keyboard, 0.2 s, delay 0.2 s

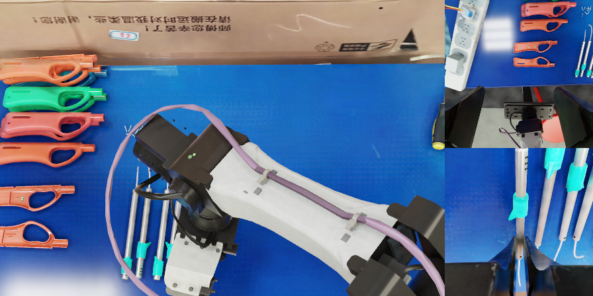R -10 790 210, -4 99 -9, -97 -2 22, 8. L -354 500 237, 2 89 46, 100 0 -4, 87. Camera 817, 0 93 36, 100 0 0

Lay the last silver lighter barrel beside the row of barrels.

R> d1 f8 s1 k1 l1 x8
